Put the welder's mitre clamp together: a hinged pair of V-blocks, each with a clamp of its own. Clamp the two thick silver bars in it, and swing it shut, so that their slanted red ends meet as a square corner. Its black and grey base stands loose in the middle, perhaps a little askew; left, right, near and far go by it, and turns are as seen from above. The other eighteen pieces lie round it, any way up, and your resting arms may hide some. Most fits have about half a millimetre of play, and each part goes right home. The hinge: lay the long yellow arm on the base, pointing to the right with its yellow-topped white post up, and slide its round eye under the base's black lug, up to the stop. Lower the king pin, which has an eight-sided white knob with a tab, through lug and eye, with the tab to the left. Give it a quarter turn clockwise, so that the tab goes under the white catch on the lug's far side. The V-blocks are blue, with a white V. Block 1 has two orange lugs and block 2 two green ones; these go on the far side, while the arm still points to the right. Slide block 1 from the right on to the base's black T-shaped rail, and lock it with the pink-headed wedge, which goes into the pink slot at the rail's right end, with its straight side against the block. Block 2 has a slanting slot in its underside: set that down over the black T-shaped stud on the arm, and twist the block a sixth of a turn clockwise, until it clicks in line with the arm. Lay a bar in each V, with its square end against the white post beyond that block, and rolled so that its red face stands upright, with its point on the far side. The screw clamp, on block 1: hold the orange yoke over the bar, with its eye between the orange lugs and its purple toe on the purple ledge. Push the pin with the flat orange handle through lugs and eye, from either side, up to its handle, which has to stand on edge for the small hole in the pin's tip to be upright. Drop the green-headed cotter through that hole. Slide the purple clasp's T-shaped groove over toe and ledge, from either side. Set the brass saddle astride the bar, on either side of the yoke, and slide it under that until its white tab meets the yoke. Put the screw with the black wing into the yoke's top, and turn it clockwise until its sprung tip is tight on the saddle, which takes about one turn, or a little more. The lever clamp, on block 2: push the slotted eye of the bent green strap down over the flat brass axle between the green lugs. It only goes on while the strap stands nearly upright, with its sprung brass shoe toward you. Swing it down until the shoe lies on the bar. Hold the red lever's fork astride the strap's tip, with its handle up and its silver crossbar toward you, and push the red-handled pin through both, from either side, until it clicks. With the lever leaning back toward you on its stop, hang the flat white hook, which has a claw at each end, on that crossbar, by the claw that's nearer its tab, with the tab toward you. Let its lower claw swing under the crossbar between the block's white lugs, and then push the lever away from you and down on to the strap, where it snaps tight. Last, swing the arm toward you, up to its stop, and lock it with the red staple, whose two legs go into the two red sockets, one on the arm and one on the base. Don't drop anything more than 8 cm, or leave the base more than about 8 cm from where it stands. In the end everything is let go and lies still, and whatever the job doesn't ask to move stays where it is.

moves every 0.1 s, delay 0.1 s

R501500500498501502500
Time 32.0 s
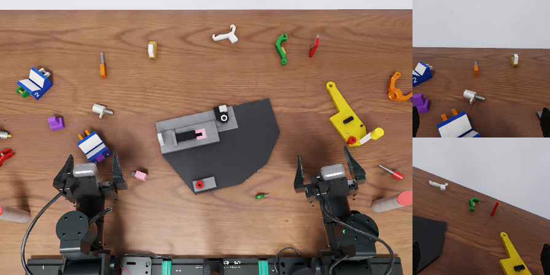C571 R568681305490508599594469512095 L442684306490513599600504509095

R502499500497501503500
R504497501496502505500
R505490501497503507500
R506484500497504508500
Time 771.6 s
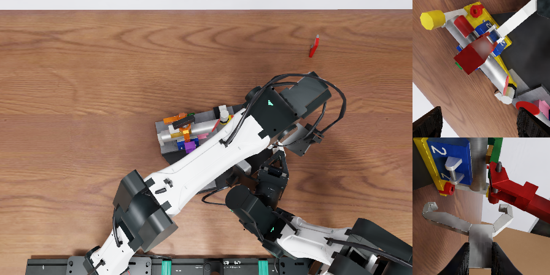C571 R551701311538521590499403523018 L540680325512590541447541426059

R500503503 L499497500
R500505503 L499497500
R501507503497499497490 L499497500
R500507502497499497490 L499497500
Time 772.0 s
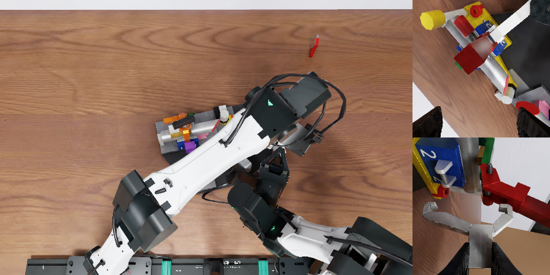C571 R551700312538519590501402521018 L540681325512590541447541426059

R500507502497499497490 L499496500
R499507502497499497490 L500496500
R499507502497499497490 L499496500
R498507502498499498490 L499496500
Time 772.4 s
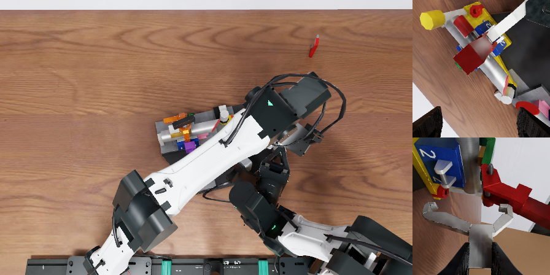C571 R551700312538520590500402522018 L540681325512590541447541426059

R498506501 L500496500
R499507500497499497490 L500496500
R499507500497500497490 L500496500
R500506500497500497490 L500496500
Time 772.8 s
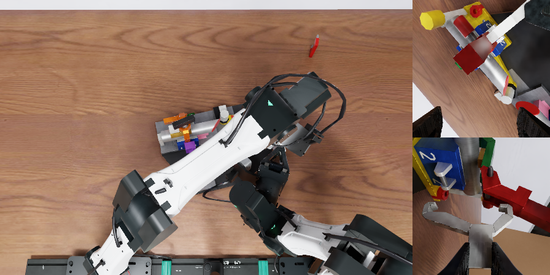C571 R551700313538520590500402522018 L540681325512590541447541426059

R499505501 L500496500
R498504501 L499496500
R498504501 L500496500
R498504501 L500497500
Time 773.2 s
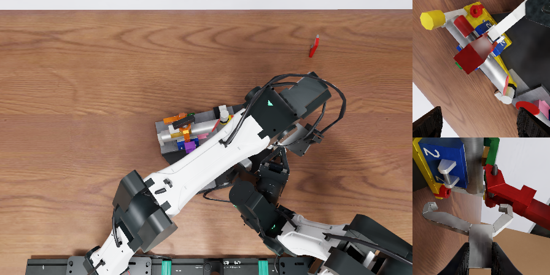C571 R551700313538520590499403523018 L540680324512590541447541426059

R498504501 L500498500
R498504501 L500498501
R498504501 L500498501
R498504501 L500498500
R498504501 L500498501
R498503501 L500498500
R497501502 L500498501
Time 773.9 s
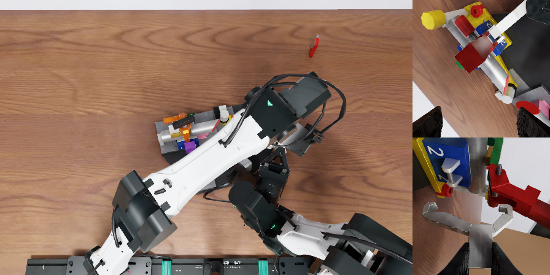C571 R551701312538521590497403524018 L540680324512590541447541426059

R497499502 L500498501
R497499502 L500498501
R497499502 L500498501
R497499502 L500498501
R497498502 L500498501
R497498502 L500498500
R497498502 L500498500
R497498502 L500498501
R497498502 L500498500
R497498502 L500498500
R497498502 L500498500
R497498502 L500498501
R497498502 L500498501
R498499501 L500498500
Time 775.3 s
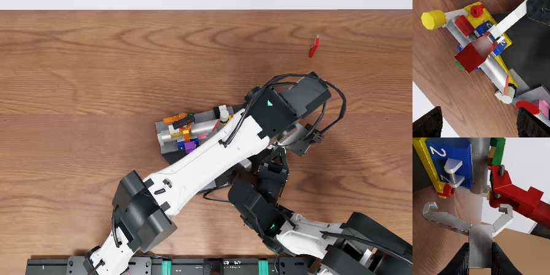C571 R551701313538521590498403524018 L540680324512590541447541426059

L500498500
L500498500
L500498500
L500498500
hold
hold
L500498500
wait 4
R499500501
R499500501500499501490
hold
R500500501
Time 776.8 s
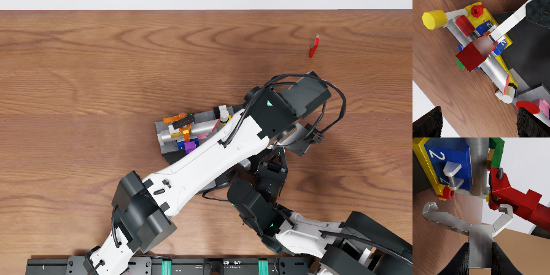C571 R551702313538522590498403524018 L540680324512590542447541426059

hold
R501500501
hold
R501500502
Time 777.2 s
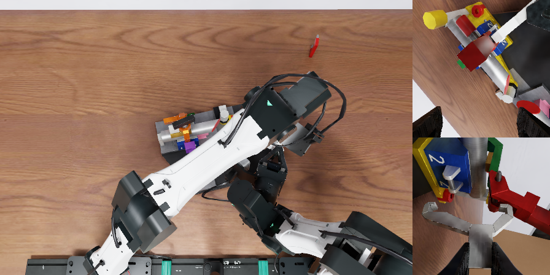C571 R550701313537522590499403524018 L540680325512590542447541426059

R502500501
R502500501
hold
hold
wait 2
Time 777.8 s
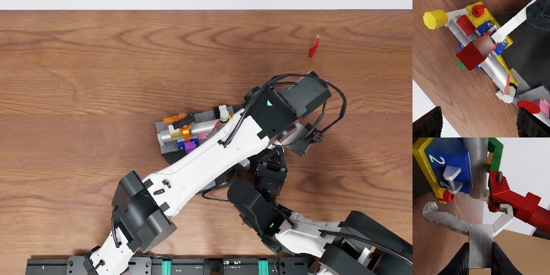C571 R550701313537522590500403523018 L540680325512590542447541426059

hold
hold
hold
hold
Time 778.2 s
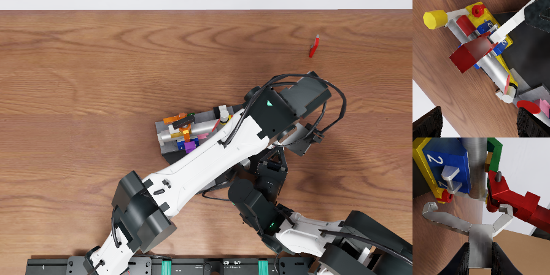C571 R550701314537522590499403524018 L540680325512590542447541426059

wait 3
R501500500
hold
R501500500499501500490
hold
R500498501
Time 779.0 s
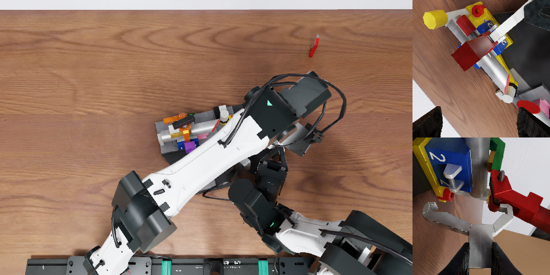C571 R551702313538523590496404526018 L540680325512590542447541426059

R498495502501501504490
R498495502501501504490
R497493503502501505490
R495490504503501506490
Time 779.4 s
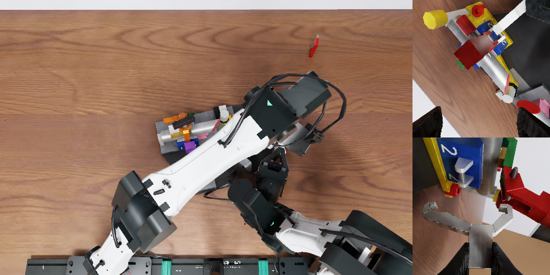C571 R552704313539524589495404528018 L540680325512590542447541426059

R496490503503500506490
R496490503504500506490
R496491503504501505490
R497493502503501504490
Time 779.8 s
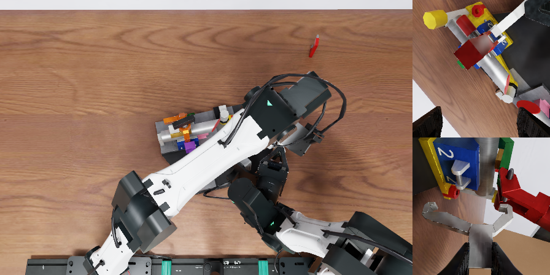C571 R551703313538524589497404528018 L540680325512590542447541426059

R497493502503501504490
R497493502503501503490
R497493502502501503490
R498493502502501503490
R497493502503501504490
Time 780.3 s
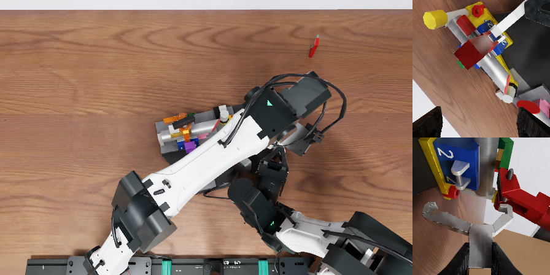C571 R551703313538525589496404529018 L540680325512590542447541426059

R497492503503501504490
R497492503503501504490
R497492503503501504490
R496492503503500504490
R496492503503500504490
R497492502503501504490
R497492502503501503490
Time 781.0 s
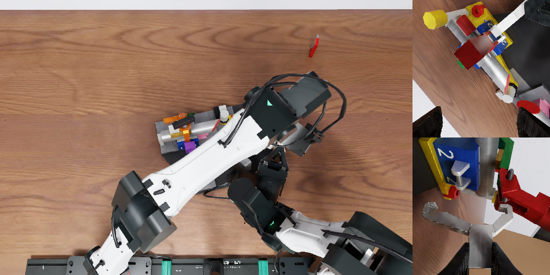C571 R551703313538525589497404528018 L540680325512590542447541426059

R497492502503501504490
R497492502503501504490
R497492502503501504490
R497492502503501504490
R497492502503501503490
R497492502503500503490
R498493502503500503490
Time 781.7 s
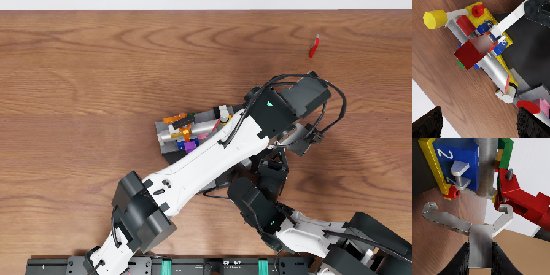C571 R551703313538525589497404528018 L540680325512590542447541426059

R498493502503500503490
R499495501
R499495500
R499496500
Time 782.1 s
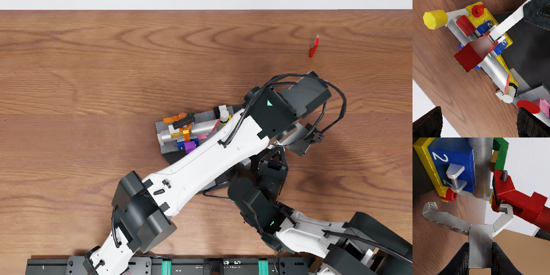C571 R551702314538524589499404526018 L540680325512590542447541426059

R499496500
R499496500
R499496501
R499496501
R499496501
R499496501
R499496501
R499496501
R500496501
R500497501
R500498501
hold
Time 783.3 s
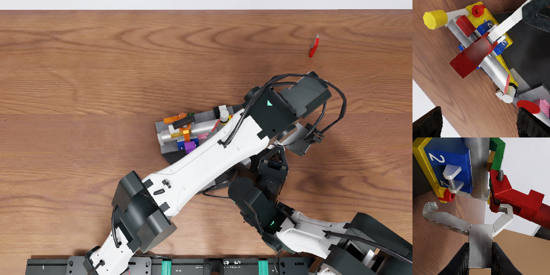C571 R551702314537524590500403526018 L540680324512590542447541426059

hold
hold
hold
R499499500
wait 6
R498499500
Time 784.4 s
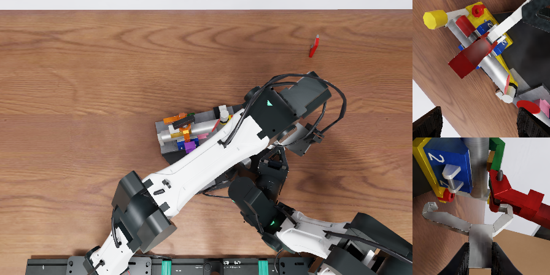C571 R551701314538524590500403526018 L540680324512590542447541426059

hold
hold
hold
hold
hold
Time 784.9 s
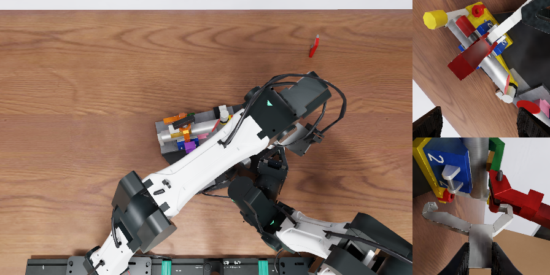C571 R551701314538524590500403526018 L540680324512590542447541426059

hold
hold
hold
hold
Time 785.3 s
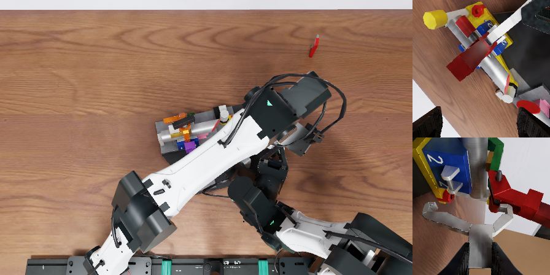C571 R551701314538524590500403525018 L540680324512590542447541426059

hold
R500500500
R499500500
hold
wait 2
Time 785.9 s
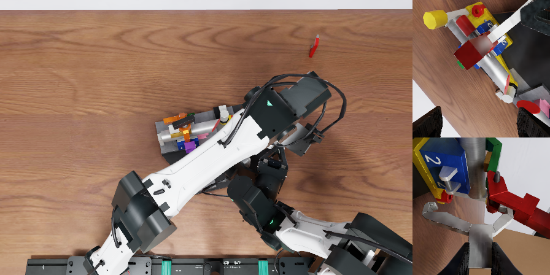C571 R550701314538523590501403525018 L540680324512590542447541426059

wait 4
R500501501
hold
R500501502
R500501503
R499501503
R499502504
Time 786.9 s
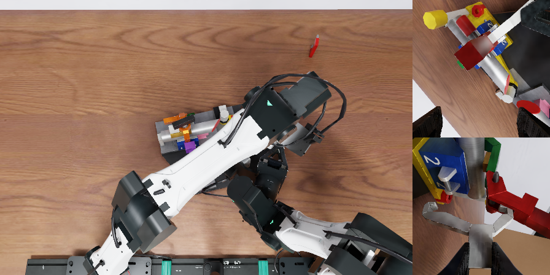C571 R550701314538523590501403524018 L540680324512590542447541426059

R499502504
R499503504
R499503504
R499503505
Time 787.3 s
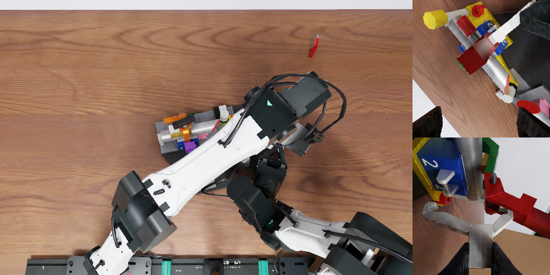C571 R550700315538523590502403524018 L540680324512590542447541426059

R500503505
R500503505498500498490
R500504505498500498490
R500504505498500498490
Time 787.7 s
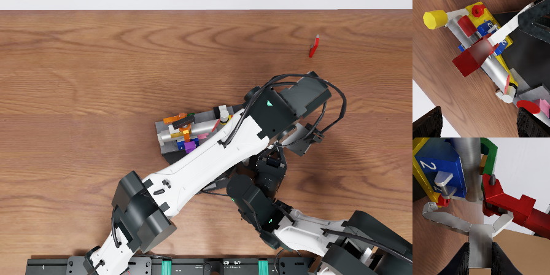C571 R549700316538522590502403523018 L540680324512590542447541426059

R501504505497499498490
R501504505
R500504506
R499503506
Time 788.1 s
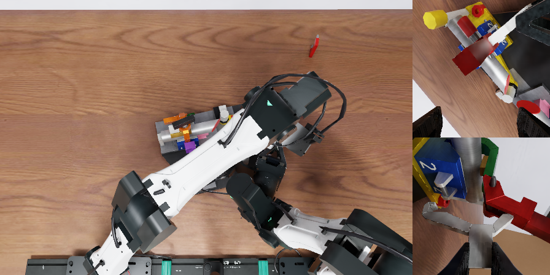C571 R550700316538523590501403524018 L540680324512590542447541426059

R499504506
R499504505
R500504504
R500504503
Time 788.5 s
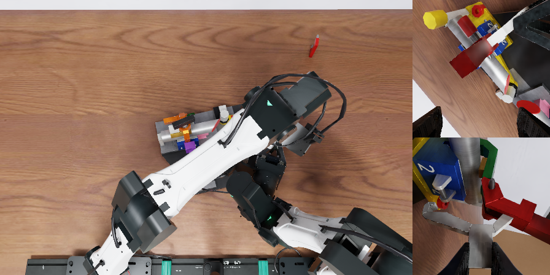C571 R549700317538523590501403524018 L540680324512590542447541426059

R500504503
R500504503
R500504503
R500504503
R500504503
R500503503
R500503502
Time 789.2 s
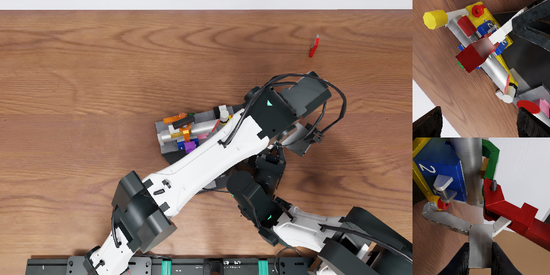C571 R549701317538524590500403525018 L540680324512590542447541426059

hold
hold
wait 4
R500501501
hold
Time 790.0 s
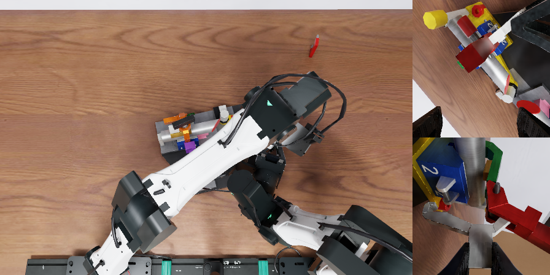C571 R549701318537524590500403526018 L540680324512590542447541426059

hold
hold
R500501500
hold
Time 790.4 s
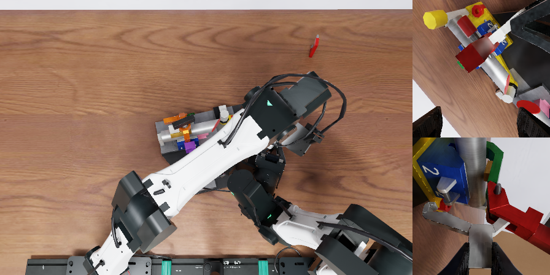C571 R549702318537524590500403526018 L540680324512590542447541426059

R500502500
hold
R501502500
hold
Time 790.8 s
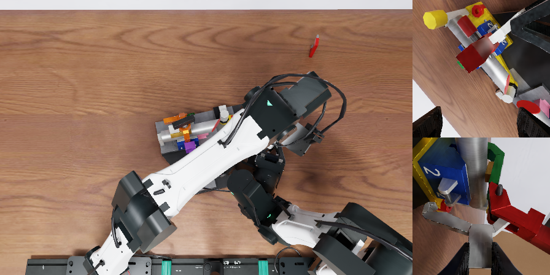C571 R549702318537524590500403526018 L540680324512590542447541426059

R501502500
R501503499
R501503499
R501503499
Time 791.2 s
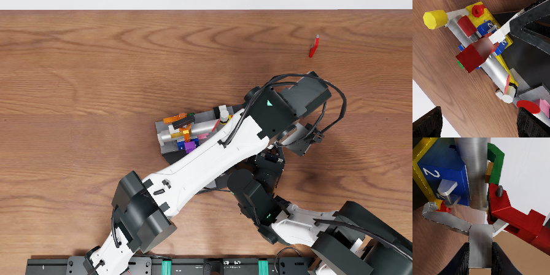C571 R549702318537524590500403526018 L540680324512590542447541426059

R501503498
R501503498
R501503498
R502503498
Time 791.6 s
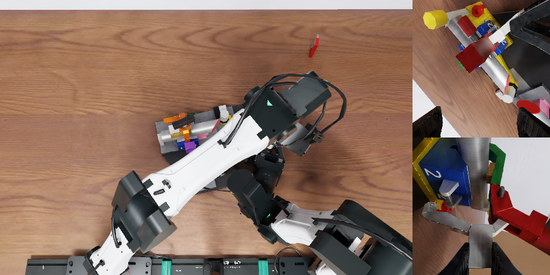C571 R549703318537524590500403526018 L540680324512590542447541426059

R502503497
R502504497
R502504497
R502504497
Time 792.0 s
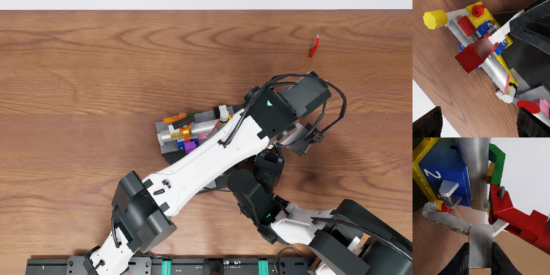C571 R549703318538524590501403525018 L540680324512590542447541426059

R502504497
R502504497
R502504497
R502504497
R502504497
R502504497
R501503497
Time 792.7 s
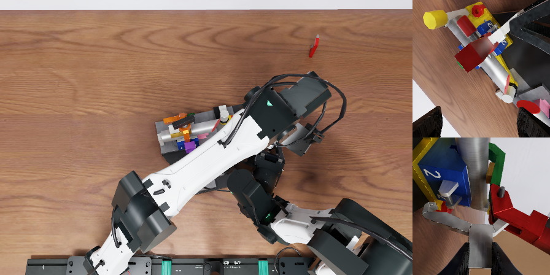C571 R549703318538523590501403525018 L540680324512590542447541426059

R502503497
R501503497
R502503497
R502503497
R501503497
R502503497
R502503497
R501503497
R502503497
R502503497
R502503497
R502503497
R501503497
R501503498
R501503498
R501503498
R501503498
R501503497
R501502497
R501502497
R502502497
R502502497
R502502497
R501501497
R502501497
R502502497
R502502497
R502502497
R502502497
R502502497
R501501498
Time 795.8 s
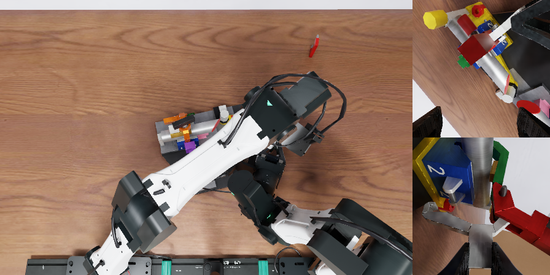C571 R550704318538524589500403526018 L540680324512590542447541426059

hold
hold
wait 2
R500499499
hold
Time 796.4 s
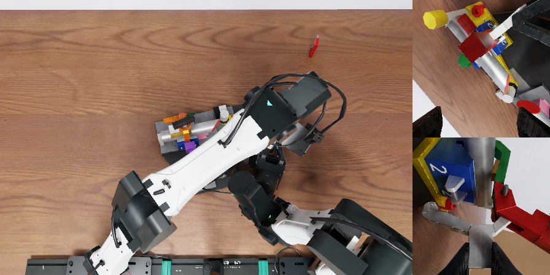C571 R550704317538524589500404526018 L540680324512590542447541426059

R500498499
R500498499
R500498499
R500498498
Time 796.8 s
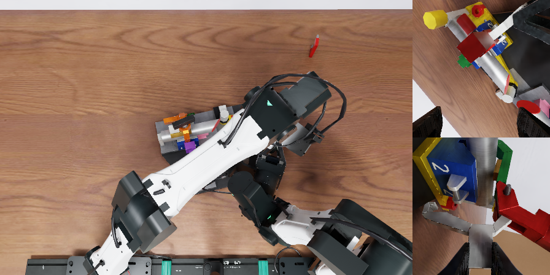C571 R550704317538524589500404527018 L540680324512590542447541426059

R499497498
R499497498
R499497499
R499497500
R500497500
